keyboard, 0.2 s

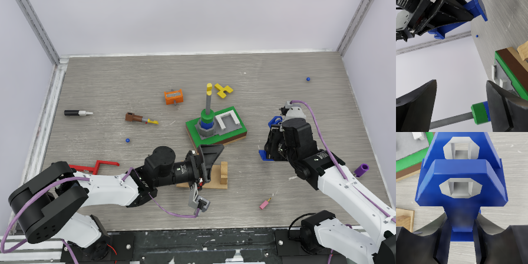R 216 850 452, -17 65 74, 98 18 6, 24. L 47 804 400, 94 22 25, -26 96 10, 62. Camera 959, -1 86 51, 100 1 0

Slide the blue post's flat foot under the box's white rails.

R> a21 r5 w11 i5 q4 l1 x11 L> s1
